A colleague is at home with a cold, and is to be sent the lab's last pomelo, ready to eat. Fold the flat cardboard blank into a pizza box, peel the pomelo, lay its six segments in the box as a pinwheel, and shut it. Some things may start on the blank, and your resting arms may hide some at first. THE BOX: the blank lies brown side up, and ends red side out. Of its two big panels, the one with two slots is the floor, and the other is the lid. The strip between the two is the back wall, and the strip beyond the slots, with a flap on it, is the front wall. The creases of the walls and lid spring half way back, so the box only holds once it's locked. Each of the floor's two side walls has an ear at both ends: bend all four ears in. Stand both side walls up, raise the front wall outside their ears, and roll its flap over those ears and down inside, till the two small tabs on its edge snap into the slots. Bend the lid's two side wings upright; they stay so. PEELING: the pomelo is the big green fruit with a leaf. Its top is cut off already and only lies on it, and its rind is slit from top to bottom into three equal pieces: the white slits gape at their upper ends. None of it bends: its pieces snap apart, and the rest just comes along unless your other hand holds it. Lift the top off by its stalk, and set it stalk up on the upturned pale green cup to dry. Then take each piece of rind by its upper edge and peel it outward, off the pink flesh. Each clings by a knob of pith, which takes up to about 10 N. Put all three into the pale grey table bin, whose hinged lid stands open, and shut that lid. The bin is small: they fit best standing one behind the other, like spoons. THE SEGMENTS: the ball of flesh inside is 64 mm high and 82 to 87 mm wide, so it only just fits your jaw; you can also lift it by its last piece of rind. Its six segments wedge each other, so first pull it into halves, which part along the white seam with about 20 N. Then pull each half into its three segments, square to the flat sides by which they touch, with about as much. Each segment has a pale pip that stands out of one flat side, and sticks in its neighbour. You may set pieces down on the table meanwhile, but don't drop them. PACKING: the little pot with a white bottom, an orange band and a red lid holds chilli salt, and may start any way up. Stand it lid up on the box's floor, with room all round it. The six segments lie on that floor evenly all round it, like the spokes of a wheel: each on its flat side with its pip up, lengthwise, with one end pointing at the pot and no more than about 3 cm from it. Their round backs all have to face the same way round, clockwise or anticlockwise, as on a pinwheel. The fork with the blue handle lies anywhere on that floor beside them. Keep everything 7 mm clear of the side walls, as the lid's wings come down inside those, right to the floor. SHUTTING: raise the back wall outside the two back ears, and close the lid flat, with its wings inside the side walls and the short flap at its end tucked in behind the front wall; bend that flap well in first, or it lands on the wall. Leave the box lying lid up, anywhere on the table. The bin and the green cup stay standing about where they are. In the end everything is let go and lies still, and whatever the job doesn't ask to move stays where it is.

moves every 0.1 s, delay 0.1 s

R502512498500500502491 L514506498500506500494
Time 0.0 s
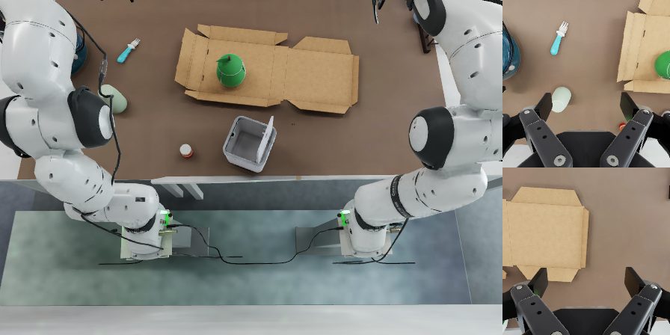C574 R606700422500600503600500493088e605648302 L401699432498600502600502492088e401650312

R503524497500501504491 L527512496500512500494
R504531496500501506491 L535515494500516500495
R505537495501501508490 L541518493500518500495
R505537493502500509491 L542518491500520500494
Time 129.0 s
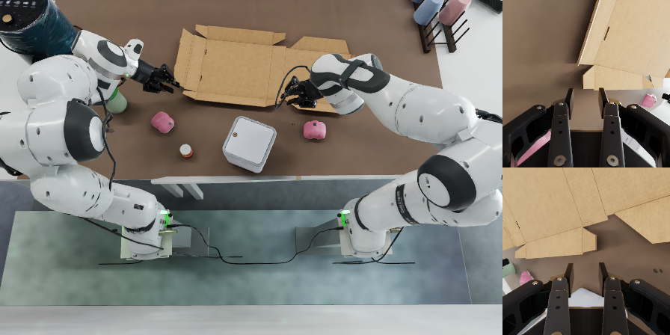C574 R530763383436576512566562458032e604646286 L430768398565576499574437524036e399648303

R504513508e494501512
R501511508
R499510507
R499509507
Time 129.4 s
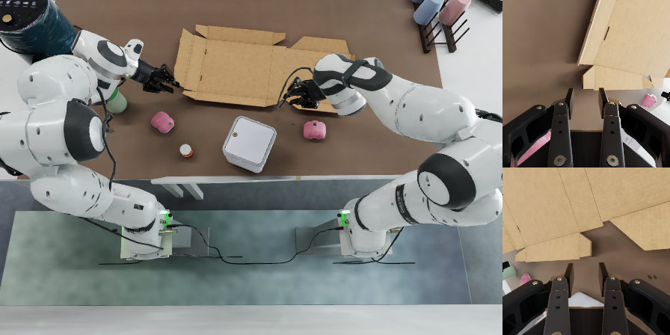C574 R532765383436575514565564459032e604646287 L430768398565576499574437524036e399648303

R499510507
R499510507
R499510507
R499510507
R499510507
R498509506
R497506506
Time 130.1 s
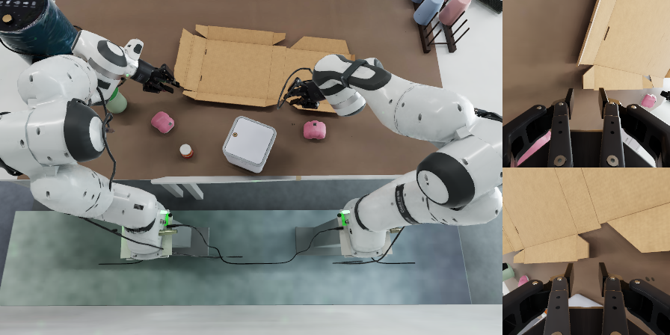C574 R533766384437576515566563458032e603646288 L430768398565576499574437524036e399648303

R496502506
R496499505
R498498503
R499498500
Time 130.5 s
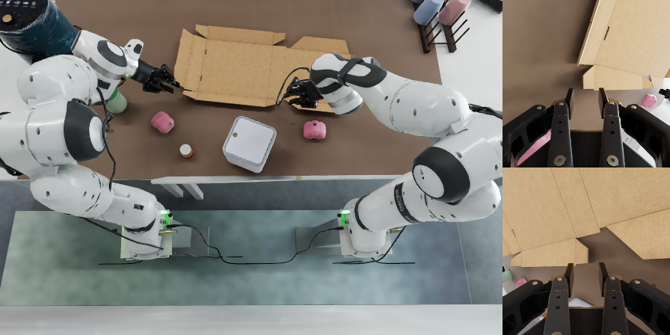C574 R532768385437577514566562458032e602646290 L430768398565576499574437524036e399648303

R500498498
R501498498
R501498498
R501498498
R501499498
R501499497
R501499497
R501499497
R501499497
R501499497
R501499497
R494507499 L506507500
R488515501 L512515499
R482524502 L518522499
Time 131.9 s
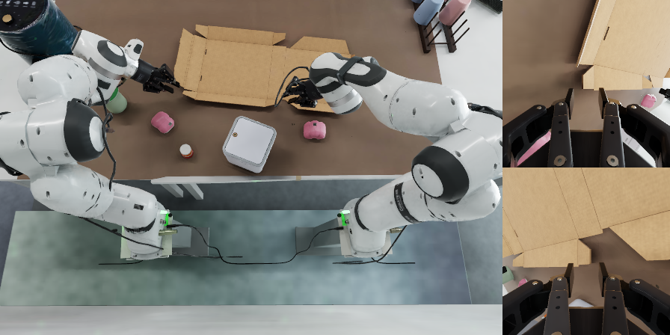C574 R531767386437576515566563458032e601646291 L430768398565576499574437524036e400648303

R479530505 L521528499
R477531508 L519530499
R478530510 L517528499
R481525511 L513523500
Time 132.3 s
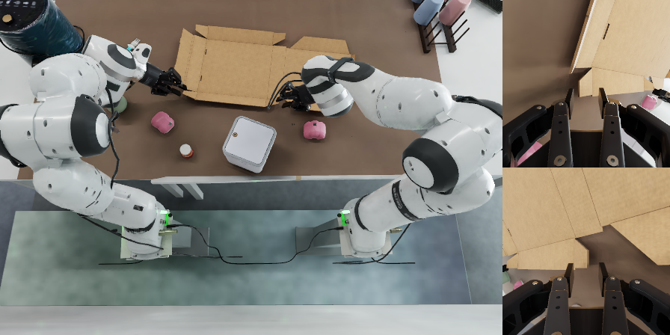C574 R525775385437576515566563458032e596647298 L437775398566575498573436524036e402649307

R484520510 L510519500
R490512509 L506512500
R494505507 L503508500
R496501506 L501505501
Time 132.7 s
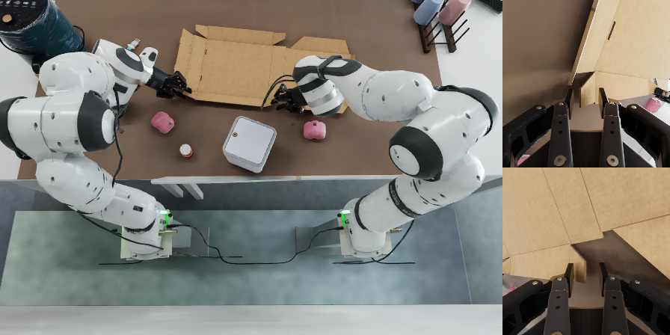C574 R522781386437577514566562458032e593649304 L439779398566575498573437524036e403650310

R497499505 L500504501
R494494507502503504468 L504499503500497498464
R491490510502505508468 L509495505500494493464
R492491509502504507468 L508495504500495494467
